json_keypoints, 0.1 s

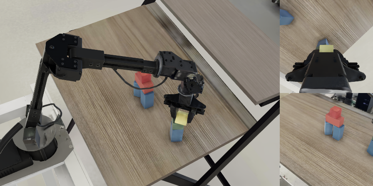R 348 -136 102, -1 0 -100, 69 -72 -1, 29. Camera -14 -598 870, 30 57 -76, 89 -45 1
{"arm": {"points": [349.0, -136.4, 222.1, 330.9, -118.3, 102.3, 364.6, -153.6, 101.8]}}

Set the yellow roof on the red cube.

{"arm": {"points": [348.7, -134.8, 232.5, 340.8, -127.4, 112.6, 354.9, -141.6, 112.5]}}
